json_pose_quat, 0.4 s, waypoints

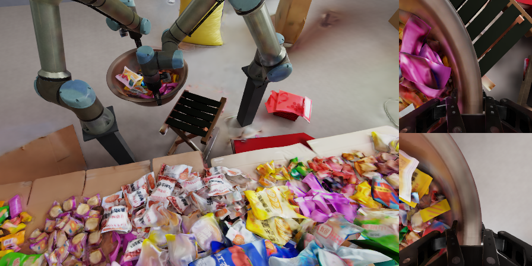R -491 -137 -23, -1 0 -100, -100 3 1, 42. L -51 -148 -27, 0 1 -100, 100 -3 0, 42. Camera 707 -215 833, -48 20 -86, 38 93 0
{"right": {"position": [-0.491, -0.137, -0.023], "rotation": [0.002, 0.696, -0.718, -0.002], "gripper": 0.042}, "left": {"position": [-0.051, -0.148, -0.027], "rotation": [0.002, -0.718, -0.696, -0.004], "gripper": 0.042}}

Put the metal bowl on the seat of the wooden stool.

{"right": {"position": [-0.364, -0.068, 0.008], "rotation": [0.001, 0.696, -0.718, -0.002], "gripper": 0.000}, "left": {"position": [0.075, -0.081, 0.005], "rotation": [0.000, -0.718, -0.696, -0.001], "gripper": 0.002}}
